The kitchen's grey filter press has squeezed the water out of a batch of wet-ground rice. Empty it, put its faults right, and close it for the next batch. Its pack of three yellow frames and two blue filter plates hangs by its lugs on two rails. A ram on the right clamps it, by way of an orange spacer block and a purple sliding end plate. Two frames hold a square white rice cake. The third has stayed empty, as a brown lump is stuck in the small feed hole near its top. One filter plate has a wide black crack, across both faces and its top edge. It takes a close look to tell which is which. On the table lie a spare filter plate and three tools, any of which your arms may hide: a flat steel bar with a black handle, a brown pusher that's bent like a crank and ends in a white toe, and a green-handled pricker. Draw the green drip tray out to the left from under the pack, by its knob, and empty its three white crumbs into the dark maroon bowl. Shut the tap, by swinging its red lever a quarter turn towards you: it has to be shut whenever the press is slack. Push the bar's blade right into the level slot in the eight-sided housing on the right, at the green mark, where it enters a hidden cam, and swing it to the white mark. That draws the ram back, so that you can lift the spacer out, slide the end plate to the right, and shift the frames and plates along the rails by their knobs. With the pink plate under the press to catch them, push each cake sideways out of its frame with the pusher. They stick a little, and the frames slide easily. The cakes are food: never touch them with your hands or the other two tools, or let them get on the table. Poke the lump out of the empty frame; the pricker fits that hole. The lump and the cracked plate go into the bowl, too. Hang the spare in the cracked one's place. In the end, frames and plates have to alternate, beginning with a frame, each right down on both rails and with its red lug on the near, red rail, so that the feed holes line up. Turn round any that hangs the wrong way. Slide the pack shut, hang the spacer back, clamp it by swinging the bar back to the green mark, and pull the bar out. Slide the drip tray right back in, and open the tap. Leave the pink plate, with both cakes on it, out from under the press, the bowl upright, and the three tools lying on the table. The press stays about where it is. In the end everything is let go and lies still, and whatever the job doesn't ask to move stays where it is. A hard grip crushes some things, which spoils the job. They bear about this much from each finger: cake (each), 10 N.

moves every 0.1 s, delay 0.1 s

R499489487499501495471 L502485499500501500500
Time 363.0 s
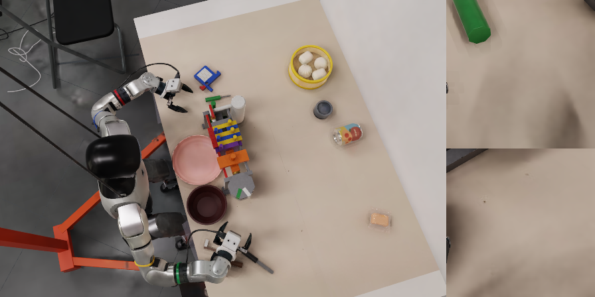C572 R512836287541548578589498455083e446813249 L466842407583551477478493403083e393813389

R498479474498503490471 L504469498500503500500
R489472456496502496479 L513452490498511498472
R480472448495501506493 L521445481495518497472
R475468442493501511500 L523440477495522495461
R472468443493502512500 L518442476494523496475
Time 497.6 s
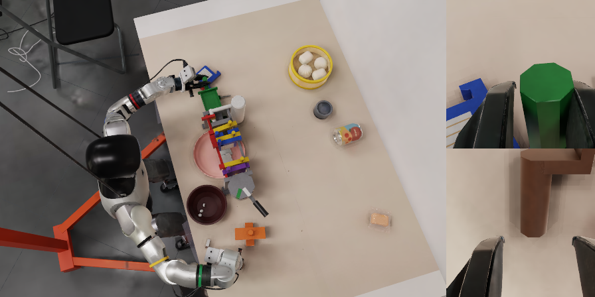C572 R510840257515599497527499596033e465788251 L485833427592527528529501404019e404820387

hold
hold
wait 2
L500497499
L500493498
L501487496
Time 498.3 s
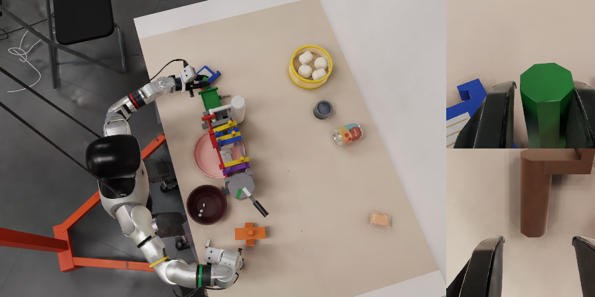C572 R510840257515599497527499596033e465788251 L485833426592528528529500404019e404820387

L501483497
L504486487
L507492477
L509495469
L511496466
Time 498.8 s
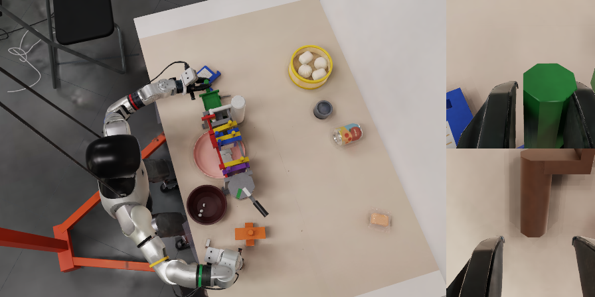C572 R510840257515599497527499596033e465788251 L487830419592529528529500404018e404820387

L511496466
L511496465
L510496469501504499514
L509496473501506499511
L507497476501513499508
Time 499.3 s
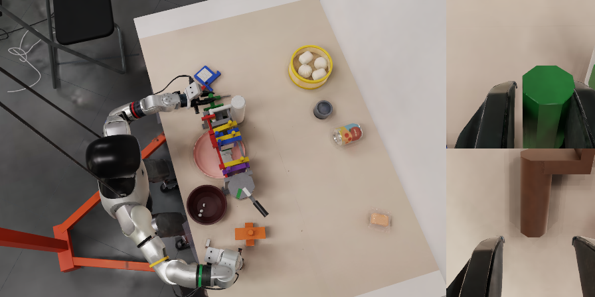C572 R510840257515599497527499596033e465788251 L492829406593529525526500403028e405823385

L507497477501519499500
L506496480501520499500
L505497484500516499500
L505497486500509498500
L504497488500504498500
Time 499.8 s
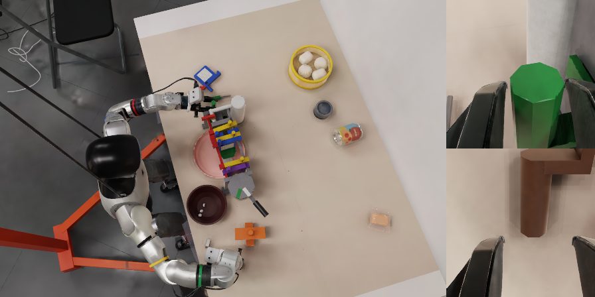C572 R510840257515599497527499596033e465788251 L494829398596529503503501400028e405821387

L503496491
L503496491500503498500
L502496491500503498500
L502496492500503498500
L502496491499504498500
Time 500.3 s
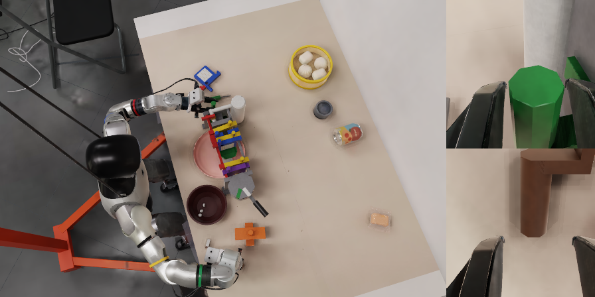C572 R510840257515599497527499596033e465787251 L494829398596529505505502400028e405821387

L502496492499504498500
L502496491499504498500
L502496492499504498500
L502496492499503498500
L502496492499503498500
R496491509507507500494 L502496492499504498500
R492481518513513499494 L502496492499504498500
R488471531521519500495 L502496492499504498500
R485468544526520501500 L502496492499503499500
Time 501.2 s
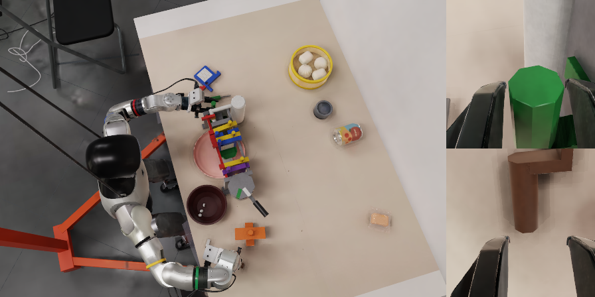C572 R507834261516598505539489592027e461784248 L494829398596529505505502400028e405821387

R485466554530519503500 L502496492500503499500
R485464557531519505500 L502496492499503499500
R486465565532516508500 L502496492499504498500
R486465565531515511500 L502496492499504498500
R488467567530514513500 L502496492499504498500
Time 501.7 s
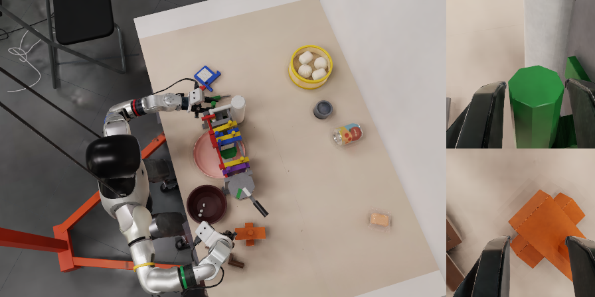C572 R500819285513590542563460567026e455778245 L494829398596529505505502400028e405821387

R491466566529513514500 L502496492499504498500
R494466566527512515500 L502496492499504498500
R495467565526512516500 L502496492499504498500
R499467564524513517500 L502496492499503498500
R502469562523514518500 L502496492499503498500
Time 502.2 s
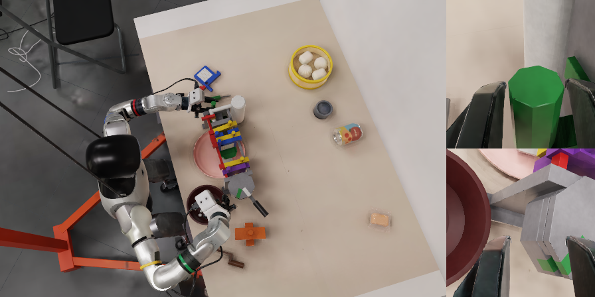C572 R497803317505566575583455533026e463781251 L494829398596529505505502400028e405821387

R506472563520516518500 L502496492499503498500
R510475561518519519500 L502496492499503498500
R513484562513523520500 L502496492499503498500
R514494562508525522500 L502496492499503498500
R515505560502528521500 L502496492499503498500
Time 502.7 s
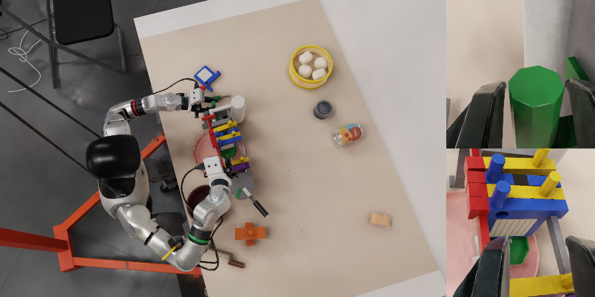C572 R500793344512549586596474502026e475784267 L494829398596529505505502400028e405821387

R515515555497530521500 L502496492499504498500
R511522554494531519500 L502496492499504498500
R508525553492530518500 L502496492500503498500
R509522538492526513500e495497556 L502496492500503499500
R509516526493521509500 L502496492500503499500
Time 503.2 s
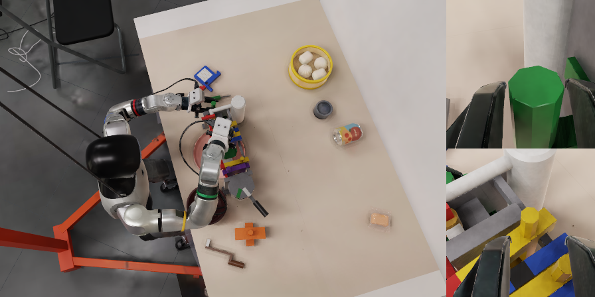C572 R503802369530562573593499462026e481785294 L494829398596529505505502400028e405821387

R507508513496512505500 L502496492499504499500
R501504508499504502500 L502496492499504498500
R502499501 L502496492499504498500
R499497503 L502496492499503498500
R499498502 L502497492499503498500
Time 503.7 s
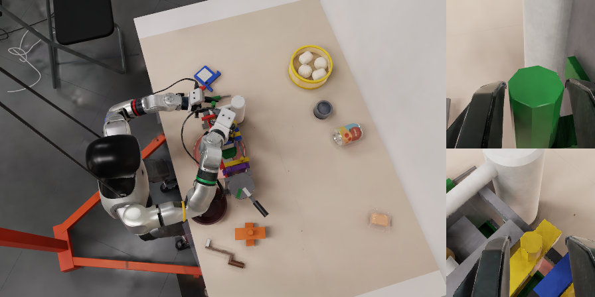C572 R505805372535566567588501453026e480784302 L494829398596529505505502400029e405821387

R499499502 L502497492499503498500
R499499502 L502497492499503498500
R499499502 L502496493499503498500
L502496493499503498500
L502497493499503498500
L502497492499503498500
L502497492499503498500
R501505502 L502496493499503498500
R502510503 L502496493499503498500
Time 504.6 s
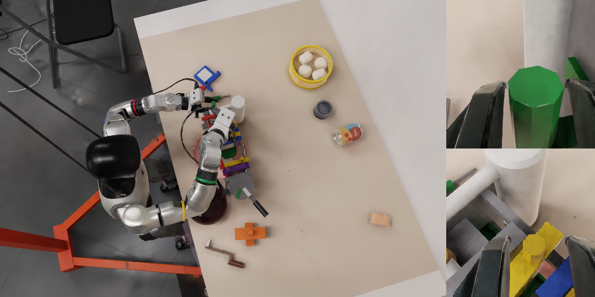C572 R505805373536565567588501453026e479785302 L494829398596529505505502400029e405821387

R503516504 L502496493499503498500
R504519504 L502497492499503499500
R504517504 L502497492499504499500
R504515503 L502497492499504499500
R502510501 L502497492499503498500
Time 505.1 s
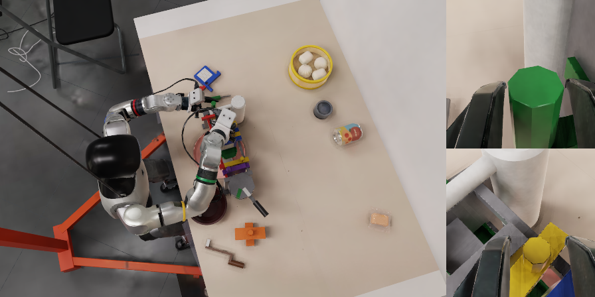C572 R506811375535564568588501453026e479787302 L494829398596529505505502400029e405821387

R502506499 L502497492499503498500
R501504498498501501473 L502496493499503498500
R501503499499501501473 L502496493499503498500
R500503499499501501488 L502497493499503498500
R500503499499500500489 L502497492499503499500
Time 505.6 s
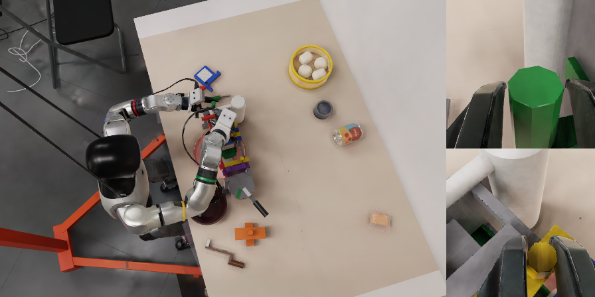C572 R506812375536565568588501453012e479788303 L494829398596529505505502400029e405821387

R501503498499500500489 L502497492499503499500
R500502499499500501489 L502497492499503499500
R500502499 L502497493499504498500
R501502498 L502496493499504498500
L502496493499503498500
L502497492500503499500
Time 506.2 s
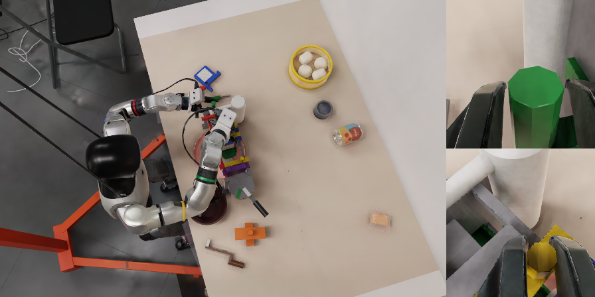C572 R506812375535565568588501453012e479788303 L494829398596529505505502400029e405821387

L502497492500503499500
L502497492499503499500
L501496493499503498500
L501496493499503498500
L502497493499503498500
L502497492499503499500
R504499486 L501497492499503499500
R509497473 L501497492499503499500
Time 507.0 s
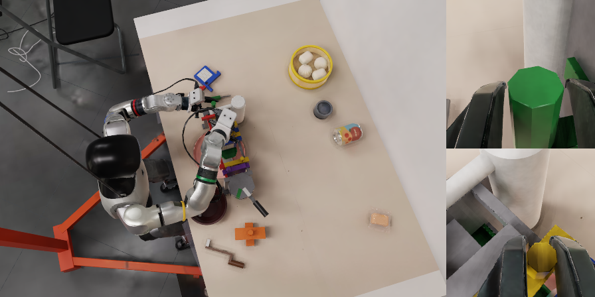C572 R506812374535565567588502453012e479788302 L494829398596529505505502400029e405821387

R508497477 L502497492499504498500
R504497489 L502497492499504498500
R500497499 L502497492499504499500
R500498500 L501497493499503499500
R500498500 L501497492499503499500
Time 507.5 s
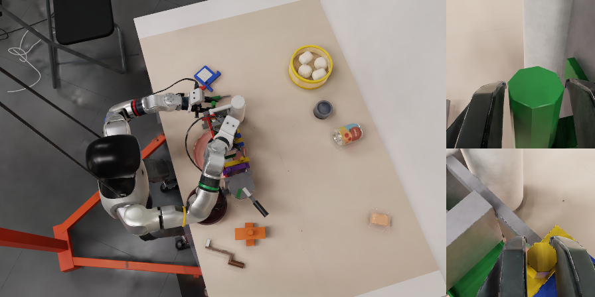C572 R508812368535566566588501453012e481788297 L494829398596529505505502400029e405821387

R501498500 L502497492499503498500
R500498501 L502497492499503499500
R500498501 L502497493499503499500
R501498501 L501497493499503499500
R500498501 L501497492499503498500
R500498501 L502497492499503498500
L502497492499503498500
L501498493499503499500
L501497493499503499500
L501497493499503499500
R500494503 L499499498499502499500
R499489505 L497500504500500500500
R498478505 L485494504
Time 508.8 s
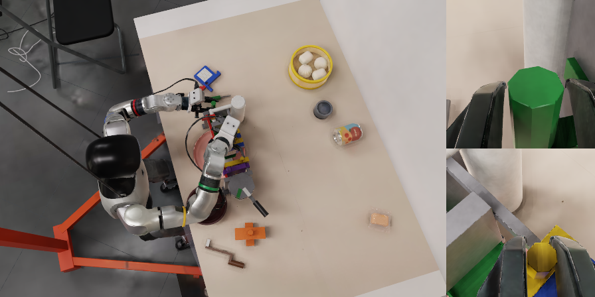C572 R508811368535566566588501452012e480786298 L494829398596528505504502400029e403820387

R499467504 L474489503
R499461502 L465490509498497504500
R499460501 L464493516497495506500
R497453498506499501490 L474510529496489513510
R495448496511498501490 L484525537496485517510
